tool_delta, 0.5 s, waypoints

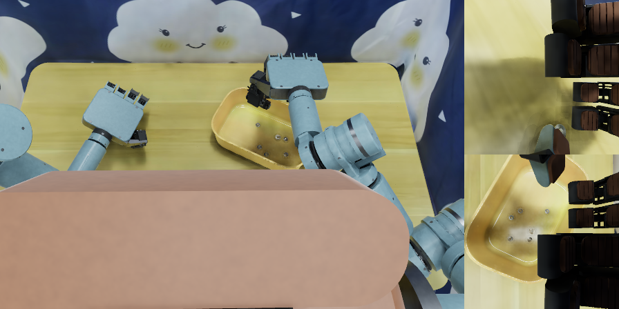R 88 697 480, -15 97 -19, -39 -24 -89, 19, tips -72 -79 103, -72 -106 108, -50 -118 108, -14 -81 62, 5 -92 53. L -241 832 503, -31 94 16, 1 -16 99, 21, tips -72 82 101, -70 109 105, -48 122 106, -12 82 61, 8 92 53. Camera 846, 1 90 44, 100 -1 0

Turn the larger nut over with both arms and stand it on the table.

R501500499500500500502t500500500i500500500m500500500 L501499505500500500501t500500500i500499500m501499499r500500500l500500500
